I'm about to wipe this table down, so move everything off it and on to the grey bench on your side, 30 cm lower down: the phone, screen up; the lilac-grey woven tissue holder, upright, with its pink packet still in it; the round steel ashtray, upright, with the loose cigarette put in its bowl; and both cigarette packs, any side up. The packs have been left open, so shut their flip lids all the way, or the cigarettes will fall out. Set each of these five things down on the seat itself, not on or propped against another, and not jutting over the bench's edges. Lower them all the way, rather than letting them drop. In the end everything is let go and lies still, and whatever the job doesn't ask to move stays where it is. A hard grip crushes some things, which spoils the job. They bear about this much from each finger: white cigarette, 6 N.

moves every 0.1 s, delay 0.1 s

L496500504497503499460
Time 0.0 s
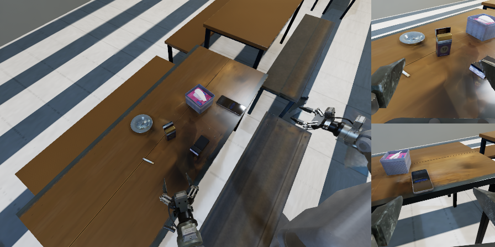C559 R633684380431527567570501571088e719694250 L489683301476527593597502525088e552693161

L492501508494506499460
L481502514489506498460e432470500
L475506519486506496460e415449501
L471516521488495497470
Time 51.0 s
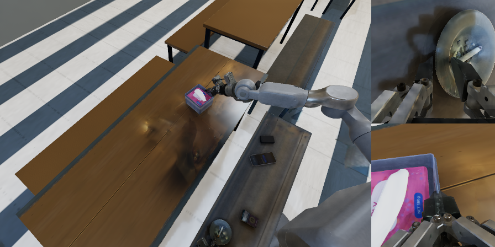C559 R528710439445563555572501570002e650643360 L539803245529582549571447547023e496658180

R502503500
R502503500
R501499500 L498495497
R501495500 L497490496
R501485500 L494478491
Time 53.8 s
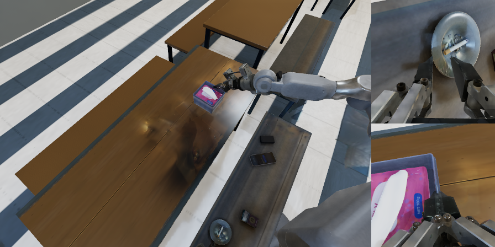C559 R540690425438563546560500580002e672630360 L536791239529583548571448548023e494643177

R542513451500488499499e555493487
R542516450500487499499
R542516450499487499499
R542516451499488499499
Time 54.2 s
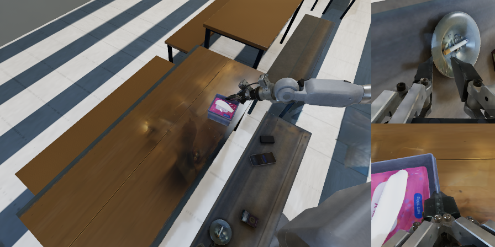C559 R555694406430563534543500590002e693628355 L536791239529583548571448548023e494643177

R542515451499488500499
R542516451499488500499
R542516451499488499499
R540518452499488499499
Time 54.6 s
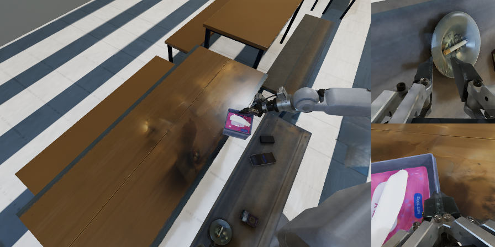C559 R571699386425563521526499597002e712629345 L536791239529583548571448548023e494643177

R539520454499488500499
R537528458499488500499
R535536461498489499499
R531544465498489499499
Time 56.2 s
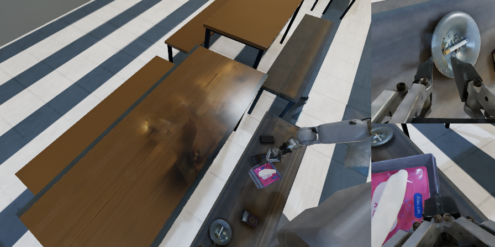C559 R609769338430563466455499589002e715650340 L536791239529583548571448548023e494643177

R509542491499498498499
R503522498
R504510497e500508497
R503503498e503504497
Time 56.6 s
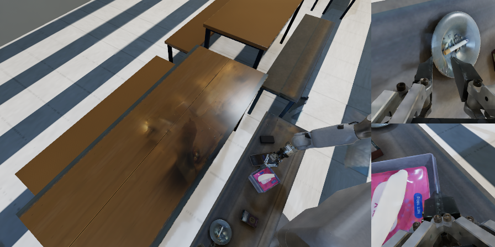C559 R611782335432564463452499588002e709657342 L536791239529583548571448548023e494643177

R502502499
R502502499
R502503499
R502502499
R502501499
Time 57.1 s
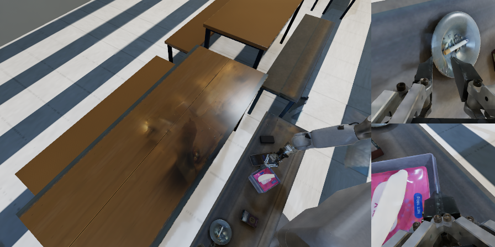C559 R612782335432564463452500588002e710658342 L536791239529583548571448548023e494643177

R501501500
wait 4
R500505500
R500510500
R499515499
R499517499
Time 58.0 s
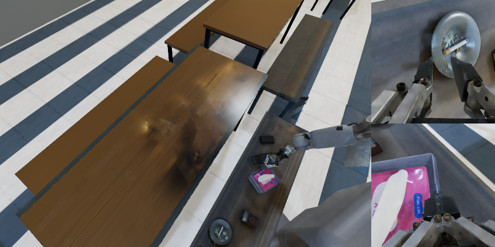C559 R612785335432564463452500588002e709659342 L536791239529583548571448548023e494643177

R500513499
R500509500
R501506499500500499514
R502505498500500499512
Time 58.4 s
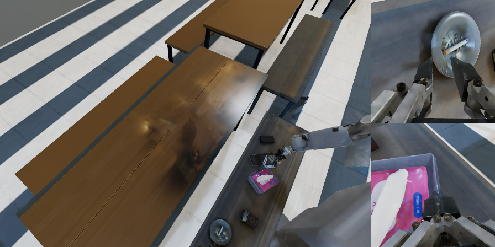C559 R612788335432563463452500588003e706662342 L536791239529583548571448548023e494643177

R502502498499499500509
R501501499
Re503503497
Re503502497
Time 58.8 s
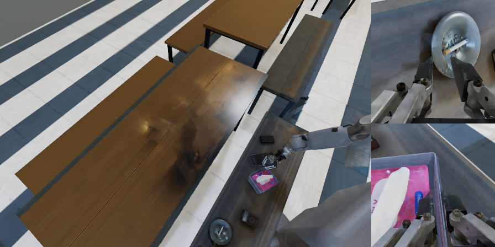C559 R612789335432563462452500588013e706663342 L536791239529583548571448548023e494643177

hold
R500493501
R500487501
R500471500
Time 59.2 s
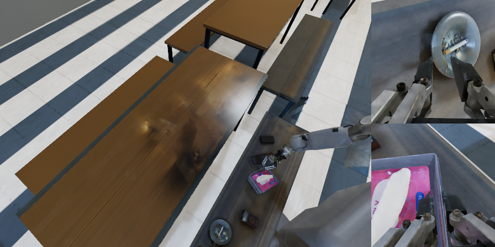C559 R612788335432563463452500588013e707662342 L536791239529583548571448548023e494643177

R499459499
R498459500
R497466501e520485490
R498482500e512494492
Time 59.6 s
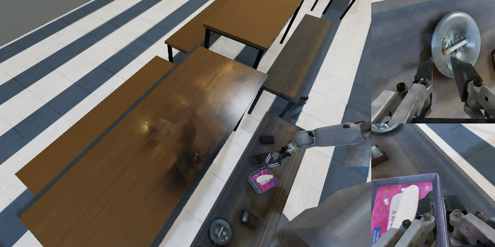C559 R613775335433564462452501588013e714654340 L536791239529583548571448548023e494643177

R498493501
hold
hold
hold
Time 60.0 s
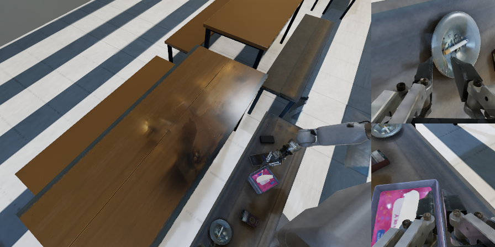C559 R612772335432563463452500588013e716653338 L536791239529583548571448548023e494643177

hold
hold
hold
hold
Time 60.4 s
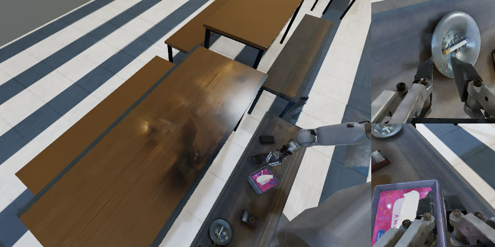C559 R612772335432563462452500588013e716653338 L536791239529583548571448548023e494643177

hold
hold
hold
hold
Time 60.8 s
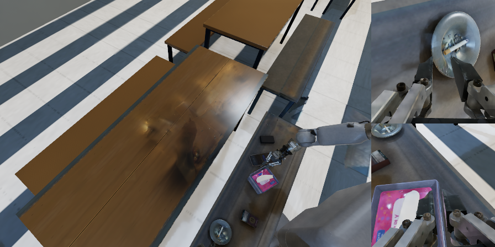C559 R612772335432563462452500588013e716653338 L536791239529583548571448548023e494643177

hold
hold
hold
hold
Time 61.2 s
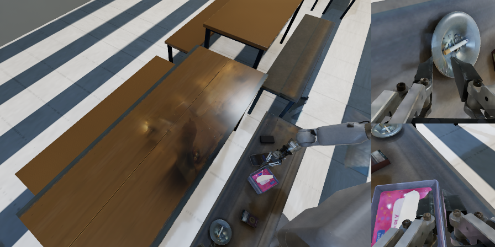C559 R612772335432563462452500588013e716653338 L536791239529583548571448548023e494643177

done
